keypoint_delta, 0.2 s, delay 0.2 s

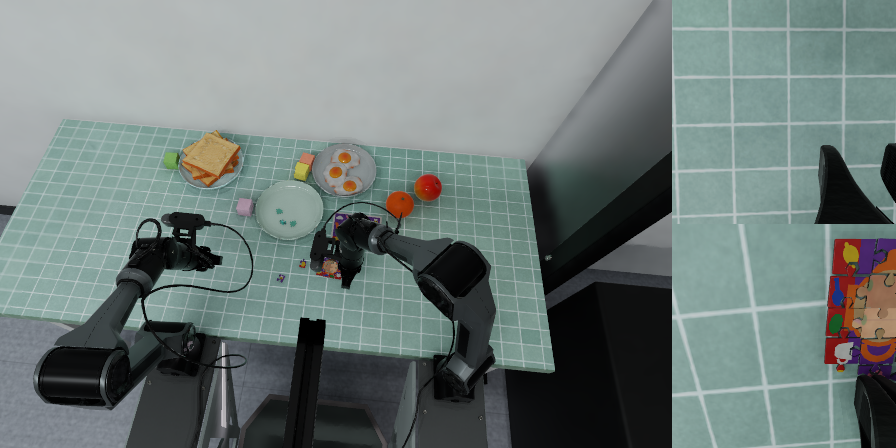R 49 963 377, 0 100 0, 19 0 98, 0. L -304 898 376, 3 94 33, 99 0 -10, 28. Camera 979, 2 89 46, 100 -2 0

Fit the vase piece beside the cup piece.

R507471511500500500500500500 L500500500505500500496500501
